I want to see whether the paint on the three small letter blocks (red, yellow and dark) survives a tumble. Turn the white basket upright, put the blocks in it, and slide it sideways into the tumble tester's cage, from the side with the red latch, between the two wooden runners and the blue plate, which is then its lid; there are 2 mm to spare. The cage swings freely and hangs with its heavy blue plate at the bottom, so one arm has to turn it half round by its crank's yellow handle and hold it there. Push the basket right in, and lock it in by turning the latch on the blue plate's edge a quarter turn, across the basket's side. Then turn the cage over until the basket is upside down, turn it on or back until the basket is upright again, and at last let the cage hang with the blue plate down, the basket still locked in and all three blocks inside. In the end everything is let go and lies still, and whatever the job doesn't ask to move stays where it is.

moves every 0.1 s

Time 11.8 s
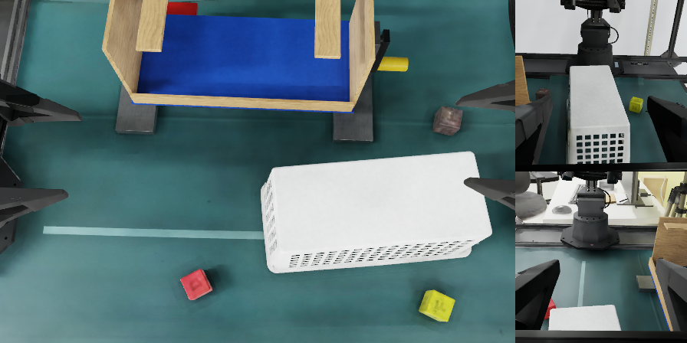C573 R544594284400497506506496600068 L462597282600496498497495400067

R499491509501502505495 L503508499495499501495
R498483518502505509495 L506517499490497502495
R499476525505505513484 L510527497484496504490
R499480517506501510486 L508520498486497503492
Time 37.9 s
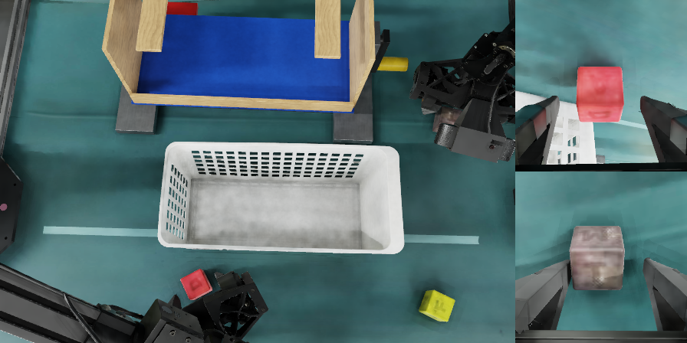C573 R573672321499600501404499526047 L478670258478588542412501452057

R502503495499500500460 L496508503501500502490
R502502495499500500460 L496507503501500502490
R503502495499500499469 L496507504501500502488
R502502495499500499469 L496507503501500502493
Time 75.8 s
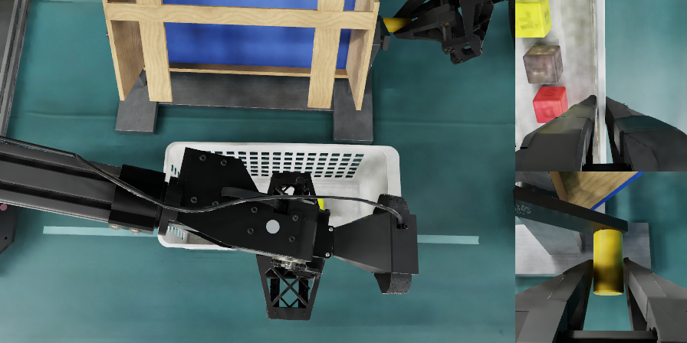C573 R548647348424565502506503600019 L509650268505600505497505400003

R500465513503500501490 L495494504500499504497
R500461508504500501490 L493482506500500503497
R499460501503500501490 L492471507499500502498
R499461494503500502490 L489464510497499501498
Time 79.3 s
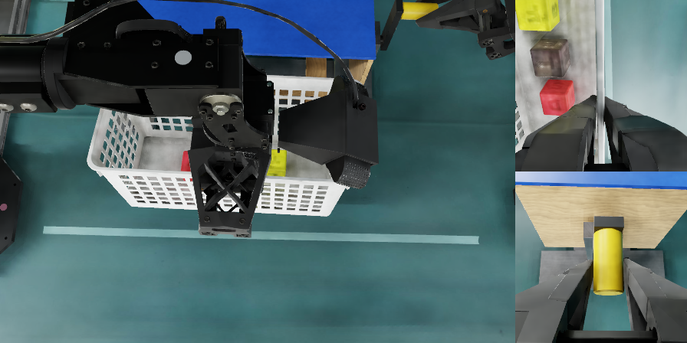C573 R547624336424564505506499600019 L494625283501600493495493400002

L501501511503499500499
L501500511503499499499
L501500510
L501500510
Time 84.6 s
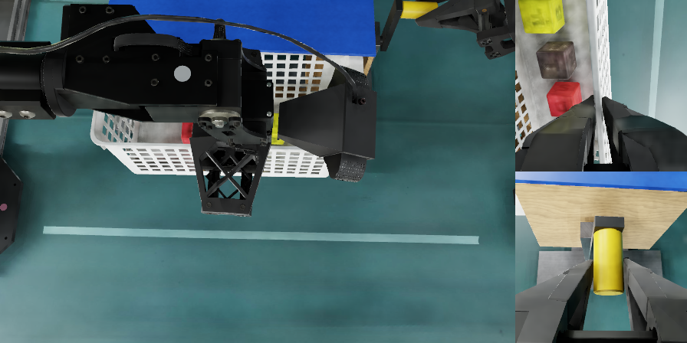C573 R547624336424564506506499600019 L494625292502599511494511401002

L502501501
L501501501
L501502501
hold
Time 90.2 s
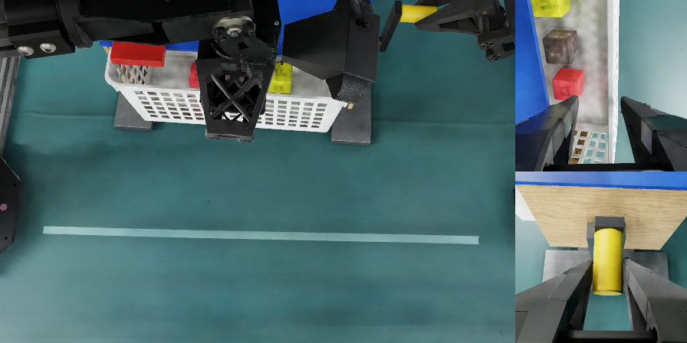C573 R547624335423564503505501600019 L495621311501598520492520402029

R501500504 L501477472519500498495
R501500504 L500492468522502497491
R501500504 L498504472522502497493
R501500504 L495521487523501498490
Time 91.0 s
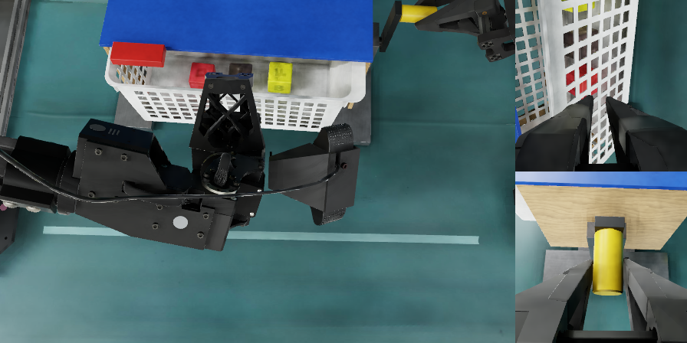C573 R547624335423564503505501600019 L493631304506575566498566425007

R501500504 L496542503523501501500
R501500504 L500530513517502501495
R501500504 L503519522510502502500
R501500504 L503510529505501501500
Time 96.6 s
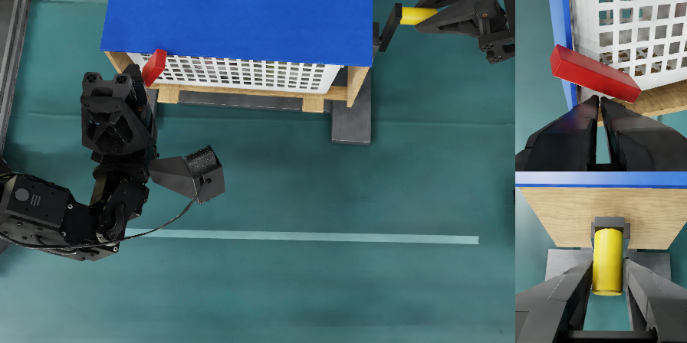C573 R547624334423564503504501600019 L464627323508523597499597477000

R501500507 L511509497
R501500507 L510507497
R502500507 L510505496
R501500507 L510504496
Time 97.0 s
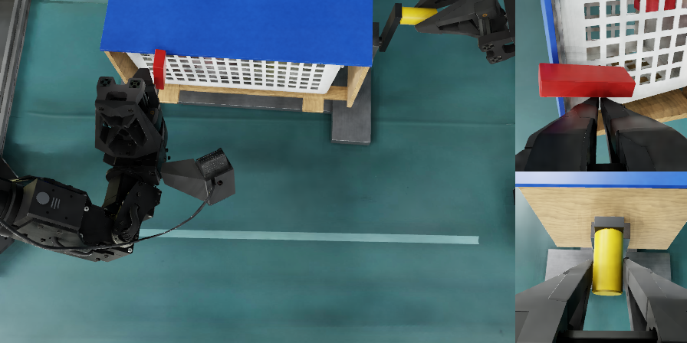C573 R547624334423564503504501600019 L466629323507523597499597477000

R501500507 L511504496
R501500507 L511503496
R502500507 L509502496
R502500507 L508501497
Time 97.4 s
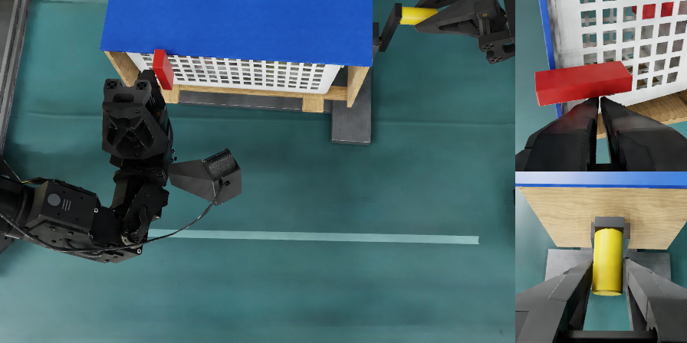C573 R547624334423564503504501600019 L467629322506522597499597478000

R501500506 L508502496
R501500507 L507501497
R501500507 L508501496
R502500507 L508501496
R502500507 L508501496
R501500507 L508501496
R501500507 L508501496
R501500507 L508501496
R502500507 L508501496
R501500507 L508501496
R501500507 L508501496
R502500507 L502503498501503500500
R501500506 L496505499501503500500
R501500507 L493504486501503500516
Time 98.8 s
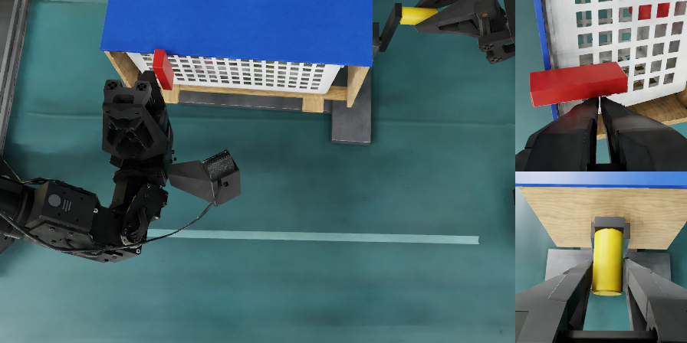C573 R547624334423564503504501600019 L467631322507523597499597477002

R501500507 L490501474501502500516
R501501509 L488497462502502500535
R500503512 L487495455502502500525
R500503513 L487496460501502500513
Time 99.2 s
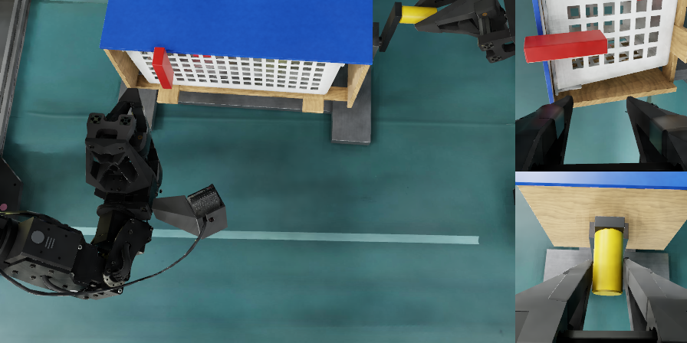C573 R547624335423564503504500600019 L463630312507522597498597478038

R501507524 L487496463501501499517
R501511532 L487495463501501499516
R502519534 L492496473501501499509
R501524530 L497496484
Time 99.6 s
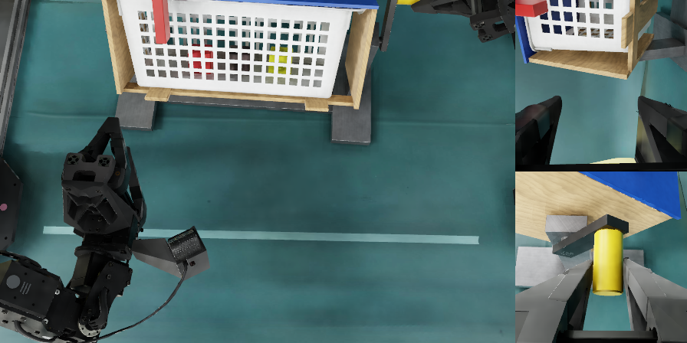C573 R548628345423564505505498600019 L459630302508522597497597478054

R501530522 L499498493
R500532517 L499498495
R500534508 L500498495
R499534503 L500498495
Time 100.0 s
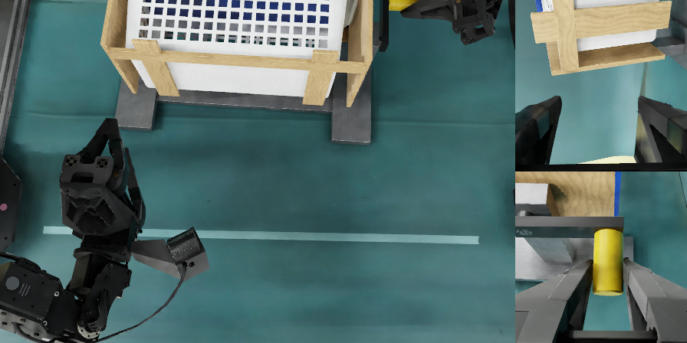C573 R548640349424565504505500600019 L459629302507522597498598478054

R499532495 L501498496
R498530491 L501499497
R498526485 L501499498
R498524481
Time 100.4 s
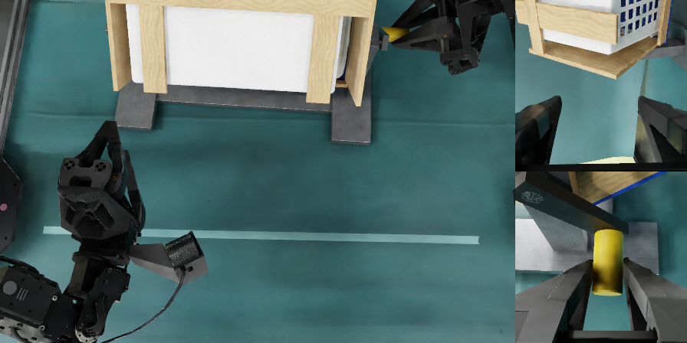C573 R547651344423564503504501600019 L459629301508522597498598478054

R498517477501502500490
R497514474
R498507478500503499490
R499503481
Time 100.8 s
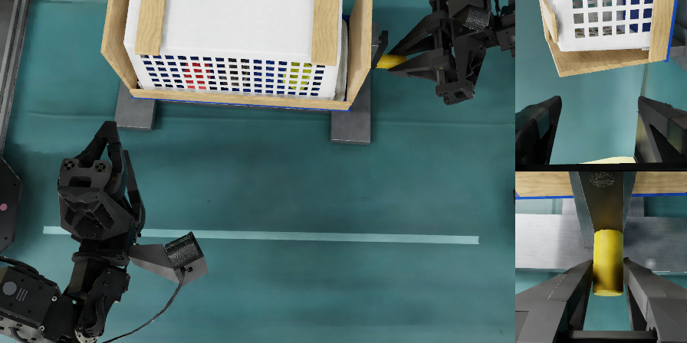C573 R547654335423564505505499600019 L459629301508522597498598478054

R500502493
R501502504
R502501516
R503500526
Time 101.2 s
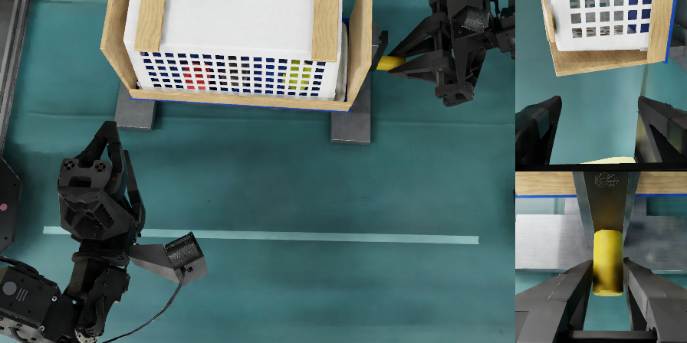C573 R547654336423564504506500600019 L459629301508522597498598478054

R503494530
R503489530
R503483528
R503477528
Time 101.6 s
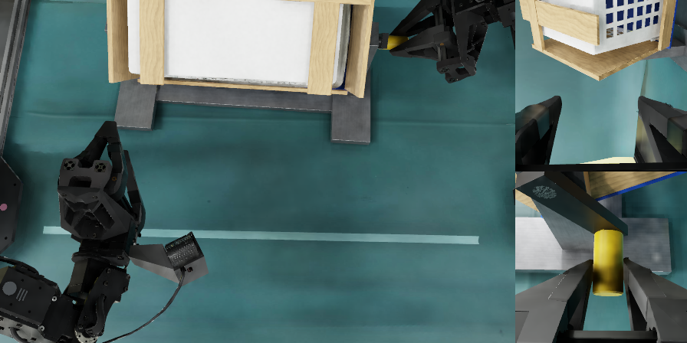C573 R547651343424565502505503600019 L459629301508522597498598478054

R503471525503501500490
R502466522503501501490
R502461515504501502490
R501456511505501502490
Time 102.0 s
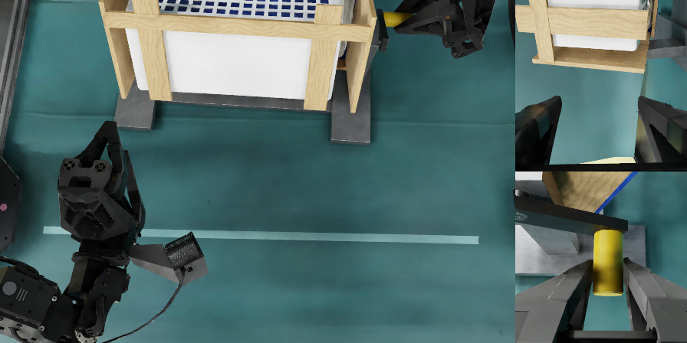C573 R548644348425566503506503600019 L459629301508522597498598478054

R501456504504501502490
R500458497504500502490
R499461490503499502490
R498465484503499501490
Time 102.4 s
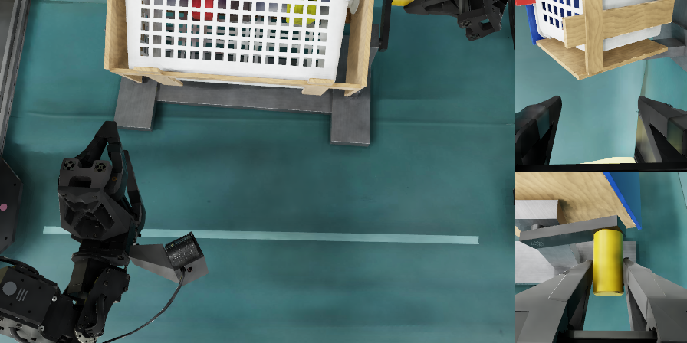C573 R548632347424565505508502600019 L459629301508522597498598478054

R498471478
R498477474
R498483472
R497489470
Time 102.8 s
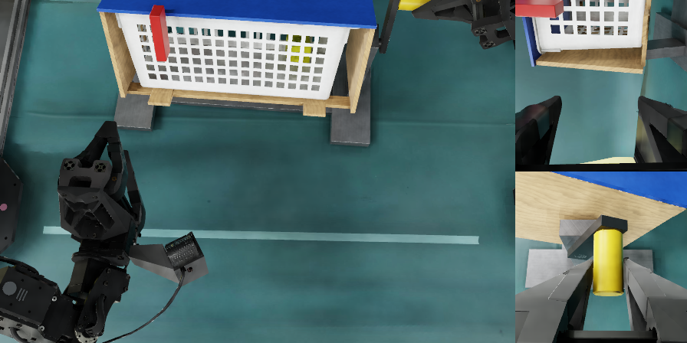C573 R547625339424565505507501600019 L459629301508522597498598478054

R498496475
R498501480
R499502496
R501502510
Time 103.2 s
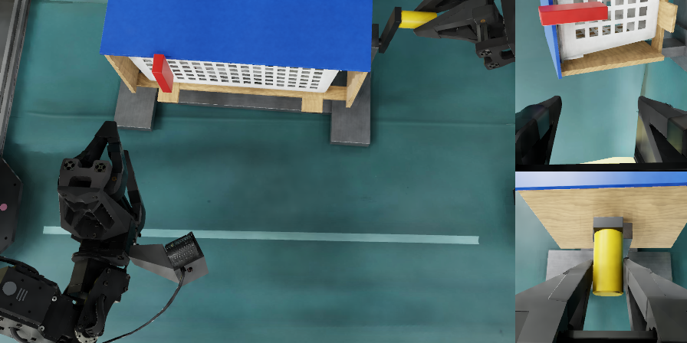C573 R546624333424564504506500600019 L459629301508522597498598478054

R502505526
R503508538
R503518540
R503525536
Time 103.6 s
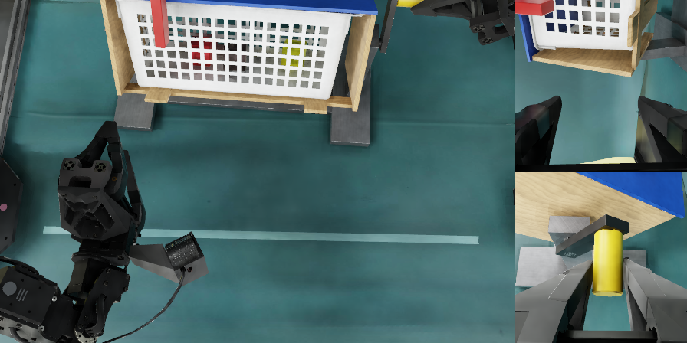C573 R547628344424564505505499600019 L459629301508522597499598478054

R502532527
R502536520
R501538510
R500537503
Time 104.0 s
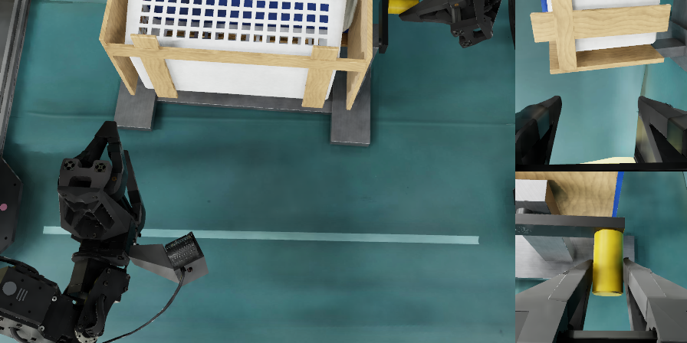C573 R548641349424565504505500600019 L459629301508522597499598478054

R499535493
R499530489
R500519493
R500512493
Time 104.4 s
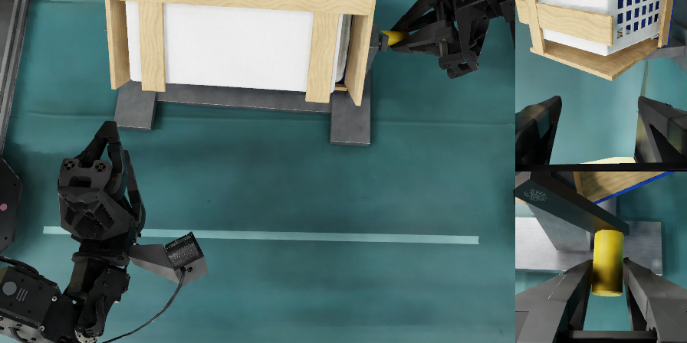C573 R547651343424565502504501600019 L459629301508522597499598478054

R499509493501503500490
R500508492501503500490
R500507494502503500490
R501506496501503500490
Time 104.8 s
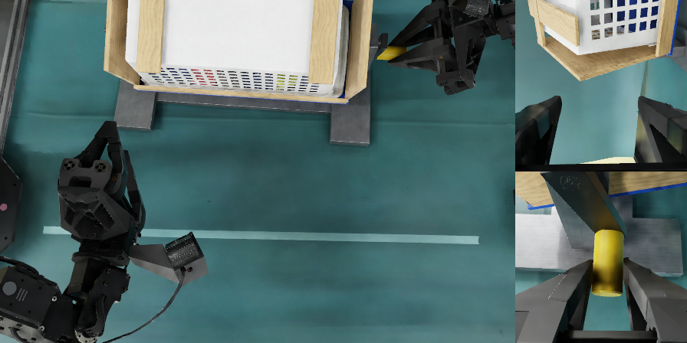C573 R547653339423564503504500600019 L459629301508522597499598478054

R501505497
R501504495
R501504495
R501504494
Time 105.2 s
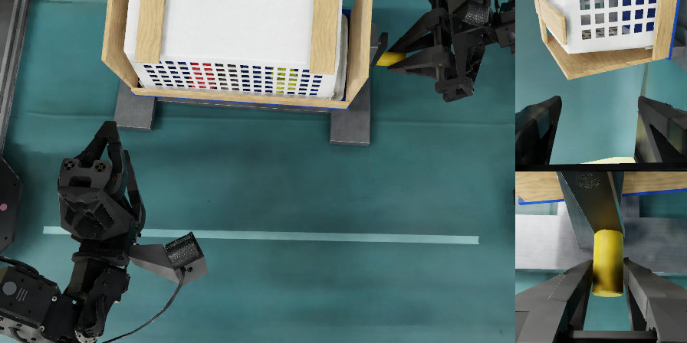C573 R546654337423563504505500600019 L459629301508522597499598478054

R501503494
R501503496
R501502499
R502502500
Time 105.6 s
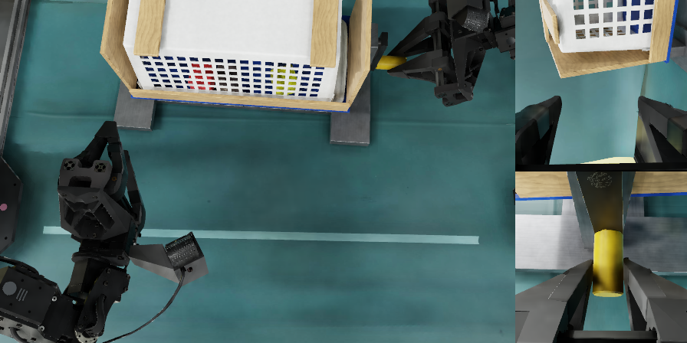C573 R546654336423564504506500600019 L459629301508522597499598478054

R501502500
R501502500
R502502501
R502502501
R501502500
R501502500
R502502501
R502502501
R502502501
R502502501
R502502501500501498537
R502502501501501498537
R502502502501500499529
R506501506500502499509
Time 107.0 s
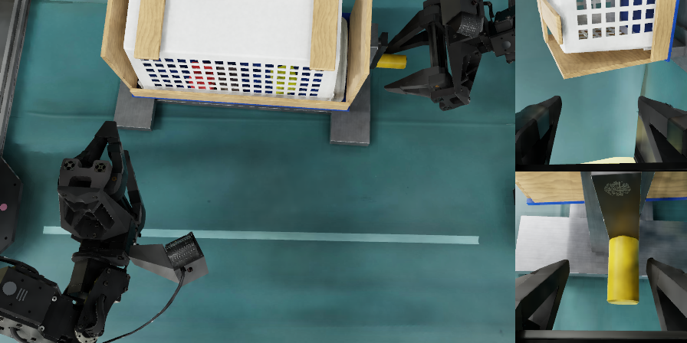C573 R545655334424564503504500600054 L459629301508522597499598478054

R506501506
R504500505
R502500503
R509493502
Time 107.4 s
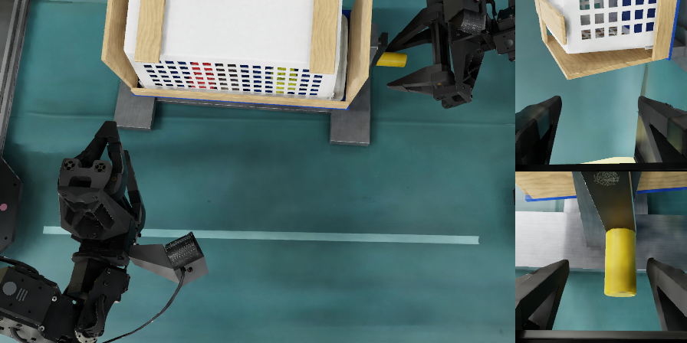C573 R547655335424565504505500600054 L459629301508522597499598478054

R516487500
R525478499
R531473497
R529474496
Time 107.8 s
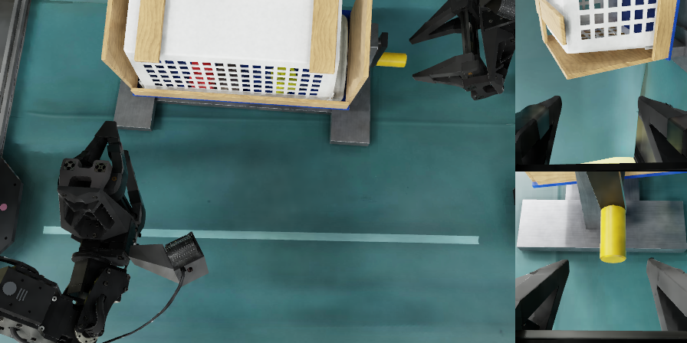C573 R555648335424565505507501600055 L459629301508522597499598478054

R526478496
R515488496
R506494497
R501498498
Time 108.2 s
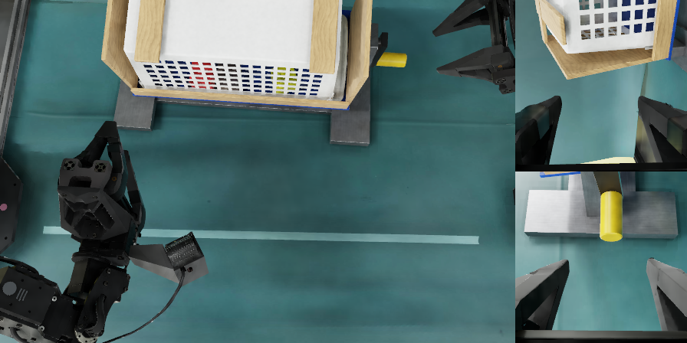C573 R560644335424565505506500600054 L459629301508522597499598478054

hold
hold
hold
hold
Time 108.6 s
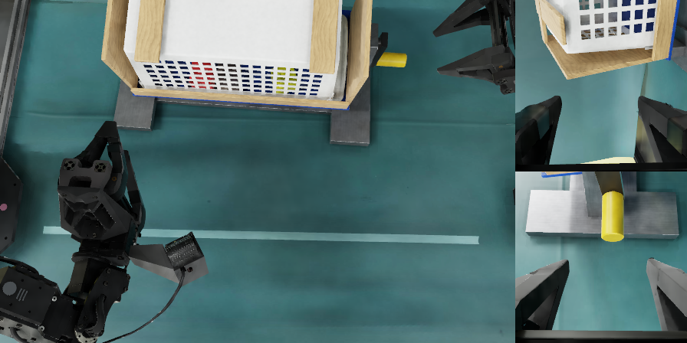C573 R560643335424565505506500600054 L459629301508522597499598478054

hold
hold
hold
hold
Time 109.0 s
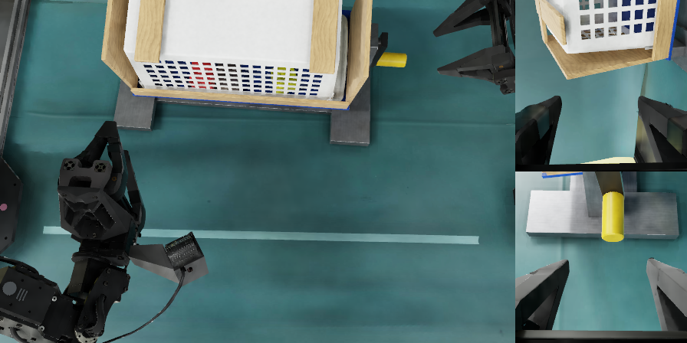C573 R560643335424565504506500600054 L459629301508522597499598478054

hold
hold
hold
hold
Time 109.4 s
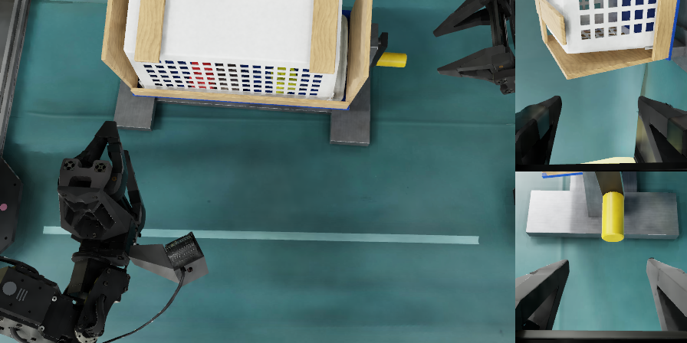C573 R560643335424565504506500600055 L459629301508522597499598478054

done
